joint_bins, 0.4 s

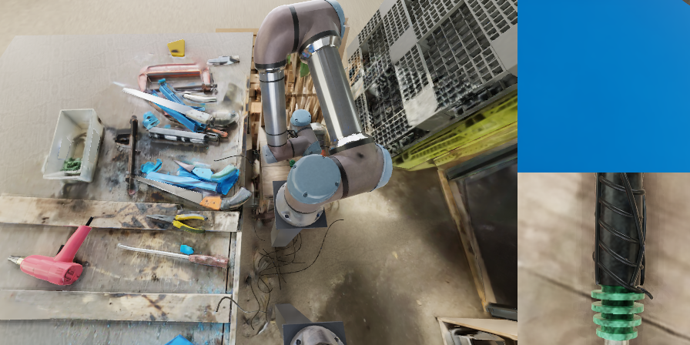R joints -166 -161 -136 26 90 -10, -51 -550 -262, 0 0 -100, 91 42 0, 49. L joints 140 -99 114 -150 -128 33, 366 592 467, 84 3 -54, -3 100 1, 87. Camera 143 4 760, -2 -42 -91, -100 4 1

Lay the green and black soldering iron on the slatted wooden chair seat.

128 128 128 127 128 128 142 128 128 128 128 128 128 255
